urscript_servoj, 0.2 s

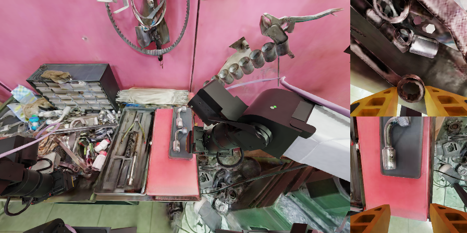R joints 47 86 76 -59 2 47, 235 -67 179, 26 24 -93, 2 -97 -24, 39. L joints 22 57 32 -57 -4 -7, 140 377 58, 10 10 -99, 48 -87 -4, 26. Camera 57 1 557, 61 1 -79, 1 -100 -1
servoj([0.8135, 1.5015, 1.3254, -1.0306, 0.0289, 0.8192]) # right
rq_move(150) # right
servoj([0.3793, 0.9968, 0.5575, -1.0005, -0.0623, -0.1169]) # left
rq_move(185) # left

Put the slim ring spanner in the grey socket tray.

rq_move(148) # right
servoj([0.2062, 0.9386, 0.7419, -1.2506, -0.0841, -0.1675]) # left
rq_move(255) # left
